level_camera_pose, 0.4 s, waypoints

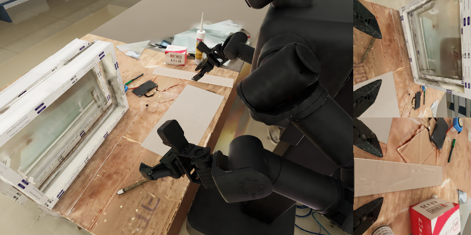R 95 784 1034, -61 77 18, 28 0 96, 95. L -86 573 354, -63 57 53, 64 -1 77, 95. Camera 781, 0 75 66, 100 0 0
R524696509439577518528500596095 L479643339437557553564499577095

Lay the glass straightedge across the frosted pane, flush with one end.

R524698508438577518528500596095
